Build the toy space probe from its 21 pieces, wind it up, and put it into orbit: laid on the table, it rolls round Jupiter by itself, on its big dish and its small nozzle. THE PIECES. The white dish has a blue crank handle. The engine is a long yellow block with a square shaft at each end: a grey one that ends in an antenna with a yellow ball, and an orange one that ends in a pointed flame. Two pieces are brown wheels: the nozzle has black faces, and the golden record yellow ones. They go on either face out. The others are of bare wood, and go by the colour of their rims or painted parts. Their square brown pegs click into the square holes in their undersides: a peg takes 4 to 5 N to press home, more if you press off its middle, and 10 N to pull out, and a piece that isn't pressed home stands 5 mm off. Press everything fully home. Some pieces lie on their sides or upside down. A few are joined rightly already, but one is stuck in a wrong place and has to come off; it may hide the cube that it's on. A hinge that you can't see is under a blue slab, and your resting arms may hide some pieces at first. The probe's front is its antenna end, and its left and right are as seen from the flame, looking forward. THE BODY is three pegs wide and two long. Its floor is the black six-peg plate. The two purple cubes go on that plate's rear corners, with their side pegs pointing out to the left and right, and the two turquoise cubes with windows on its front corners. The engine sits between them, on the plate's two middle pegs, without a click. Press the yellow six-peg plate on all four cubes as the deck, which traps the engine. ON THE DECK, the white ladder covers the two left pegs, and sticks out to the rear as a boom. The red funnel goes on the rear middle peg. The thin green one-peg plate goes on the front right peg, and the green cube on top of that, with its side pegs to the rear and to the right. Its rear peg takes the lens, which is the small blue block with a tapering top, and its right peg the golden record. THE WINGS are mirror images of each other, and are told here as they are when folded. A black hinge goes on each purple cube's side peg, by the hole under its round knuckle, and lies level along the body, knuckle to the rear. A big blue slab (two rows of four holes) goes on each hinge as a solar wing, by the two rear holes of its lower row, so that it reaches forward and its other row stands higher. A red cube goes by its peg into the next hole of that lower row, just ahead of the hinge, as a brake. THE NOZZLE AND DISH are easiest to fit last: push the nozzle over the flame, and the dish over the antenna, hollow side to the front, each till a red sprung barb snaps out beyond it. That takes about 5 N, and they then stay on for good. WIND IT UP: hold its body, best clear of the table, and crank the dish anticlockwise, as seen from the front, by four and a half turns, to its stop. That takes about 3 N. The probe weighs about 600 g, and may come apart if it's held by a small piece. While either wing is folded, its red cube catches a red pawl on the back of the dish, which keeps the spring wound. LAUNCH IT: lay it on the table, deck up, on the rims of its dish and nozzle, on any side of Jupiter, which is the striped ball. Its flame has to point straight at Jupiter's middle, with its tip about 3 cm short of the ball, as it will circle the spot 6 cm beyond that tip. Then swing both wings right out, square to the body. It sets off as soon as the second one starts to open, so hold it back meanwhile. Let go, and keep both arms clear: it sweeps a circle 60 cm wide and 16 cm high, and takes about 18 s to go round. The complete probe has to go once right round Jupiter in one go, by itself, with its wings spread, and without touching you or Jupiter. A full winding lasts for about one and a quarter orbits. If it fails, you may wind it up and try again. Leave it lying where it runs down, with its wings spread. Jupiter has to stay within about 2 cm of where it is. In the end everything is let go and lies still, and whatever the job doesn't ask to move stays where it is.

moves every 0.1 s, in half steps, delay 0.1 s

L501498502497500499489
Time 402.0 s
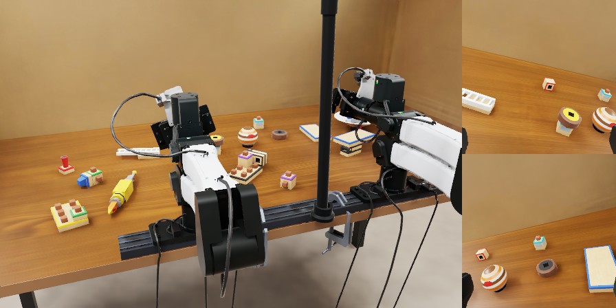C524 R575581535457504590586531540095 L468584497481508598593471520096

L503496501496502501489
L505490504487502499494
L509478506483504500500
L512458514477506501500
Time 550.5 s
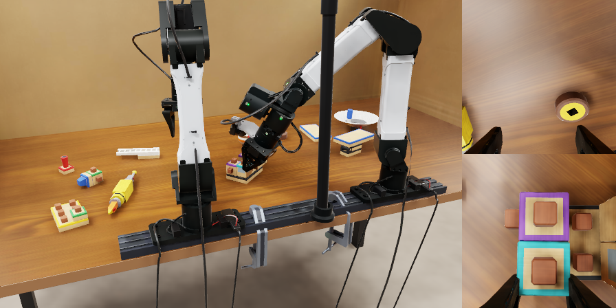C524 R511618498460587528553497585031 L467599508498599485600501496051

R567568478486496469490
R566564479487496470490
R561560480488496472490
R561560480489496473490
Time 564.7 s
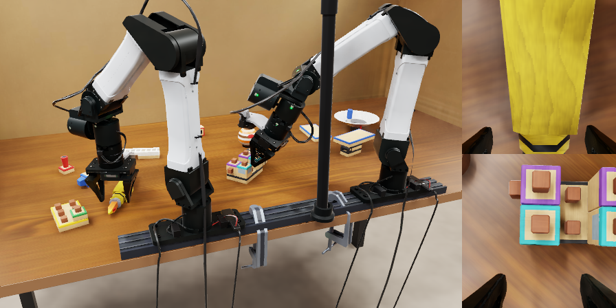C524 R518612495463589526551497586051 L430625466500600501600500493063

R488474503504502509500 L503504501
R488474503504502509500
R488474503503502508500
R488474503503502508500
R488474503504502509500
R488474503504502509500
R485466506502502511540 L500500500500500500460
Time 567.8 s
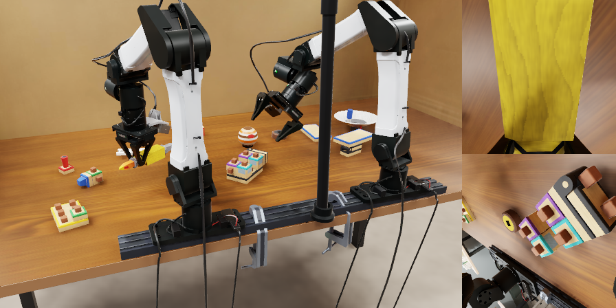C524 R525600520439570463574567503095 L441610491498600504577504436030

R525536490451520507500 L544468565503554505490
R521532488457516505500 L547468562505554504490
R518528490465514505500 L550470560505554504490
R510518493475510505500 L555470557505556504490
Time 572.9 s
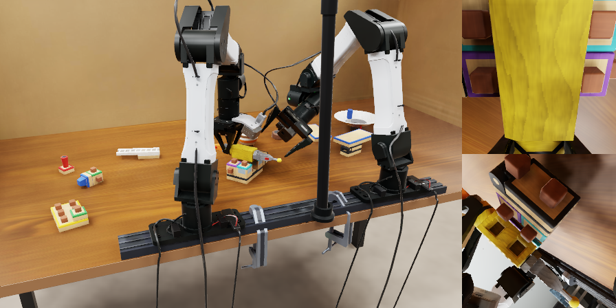C524 R530609518431554451571565471095 L499613515501600498448499414030

L504500499
L504500499
L503500501
L503500501
L503500501
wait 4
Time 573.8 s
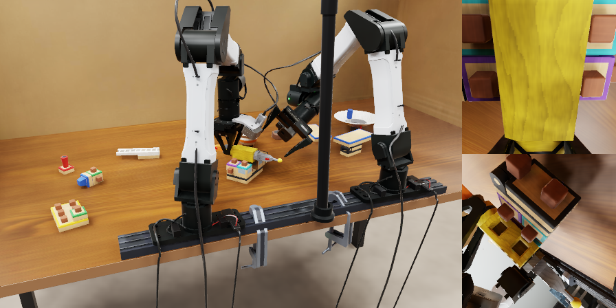C524 R530609518431554451571565471095 L500613515502600497448498414030

hold
L498502501
L498504501
L498506501
L497506499
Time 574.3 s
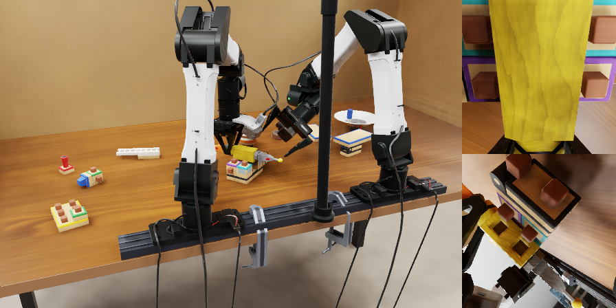C524 R530609518431554451571565471095 L500614516502600497448499414030

L496508498497500502490
L496508498
L496508498
L495508496
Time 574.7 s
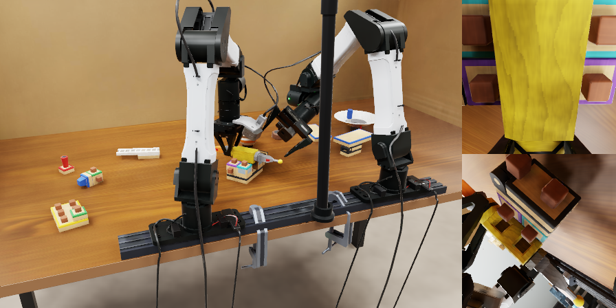C524 R530609518431554451571565471095 L500614516502600497448498414030

L495510496
L492514496496500505490
L492514496
L492516496
L492516496
L492516496
L491516494
L492516496
L491514494
L492514496
L492514496
L492514496
L492514496
L492514496
L492514496
L492514496
L492514496
L493506497502500506490
L494498499507500507490
L492500496506500508490
L490500492501500509490
L488500496501500509490
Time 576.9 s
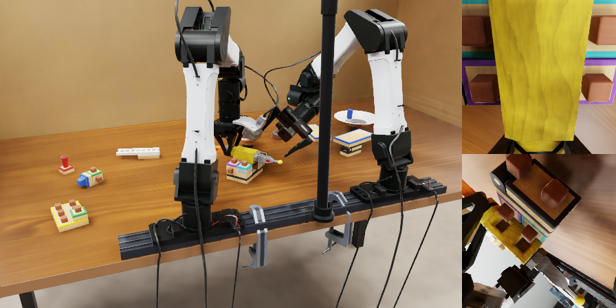C524 R530609518431554451571565471095 L500614516502600498448499415030

L486502500504498509490
L484504494501500509490
L482506488498500511490
L483508492498498511490
L482508495501498512490
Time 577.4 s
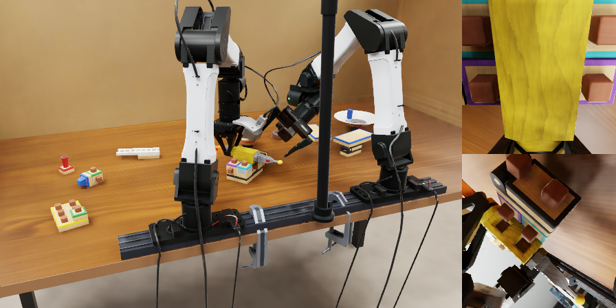C524 R530609518431554451571565471095 L500614516502600499448500415030

L487508495500498510490
L494510495499500506490
L498510494
L497510492
L496510493
L496510493
L496510493
L496510493
L496510493
L496510493
L496510493
L496510493
L496510493
L496510493
L496510493
L496510493
L493504497502498506490
L491498501504498507490
L488500496501498509490
L486502490500498510490
L483502497502498511490
L479502502503498512490
L477504494499498513490
L474506486497500514490
L474508491498498516490
L473508496500496514490
L479508495501498512490
L487510495500498510490
L491510494500498507490
L497510492499498503490
L498510494
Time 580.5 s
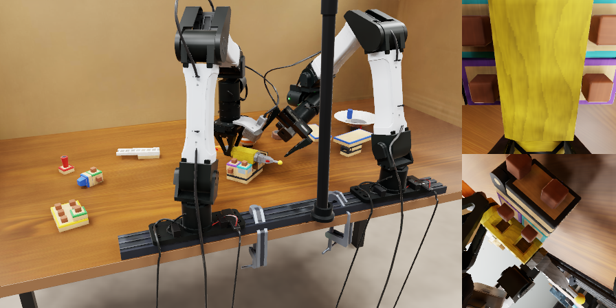C524 R530609518431554451571565471095 L500614516501600499448500415030

L498510494
L496510493
L496510493
L496510493
L496510493
L496510493
L496510493
L496510493
L496510493
L496510493
L496510493
L496510493
L496510493
L490504500503498508490
L485498506504496509490
L481500496501498512490
L478502489497498514490
L472500497501498516490
L468500510507496517490
L467504498502498518490
L467506486495498518490
L466508492498498518490
L465508502502496518490
L473508499501496516490
L479508497501498512490
L485508496500498510490
L489508495500498507490
L496510493499498506490
L498510494499498503490
L498510494
L498510494
L496510493
L496510493
L496510493
L496510493
L496510493
L497510495
L496510493
L496510493
L496510493
L497510495
L496510493
L485504503502496511490
L473498511507496514490
L470500499501498516490
L468502485497498517490
L469502497501496516490
L469500511507496517490
L467504498501496516490
L467508486495498518490
L467508494498498518490
L467508501502496518490
L474508501501496516490
L479508497501498512490
L485508496500498510490
L489510495500498507490
L496510493499498506490
L500510493498498504490
L498510494
L498510494
L497510495
L497510495
L497510495
L497510495
L497510495
L497510495
L497510495
L497510495
L497510495
L497510495
L497510495
L499508496499498503490
L501504497
L503500498500500500490
L507494500501500497490
L506492498503500498490
L504488499
L503488498504498499490
L502486496
L502486496
L502486496
L502486496
L502486496
